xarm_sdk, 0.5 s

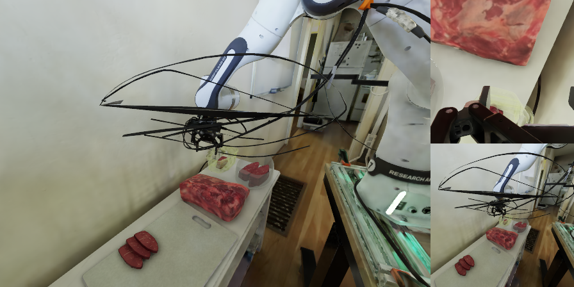R 623 -111 143, 4 5 -100, 99 13 5, 88. Camera 322 562 523, 33 -85 -41, -93 -36 1
arm.set_servo_cartesian([622.6, -110.7, 143.4, 177.4, -2.3, 97.7])
arm.set_gripper_position(850)

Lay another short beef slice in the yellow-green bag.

arm.set_servo_cartesian([625.2, 60.3, 150.2, 171.8, -2.7, 127.2])
arm.set_gripper_position(847)
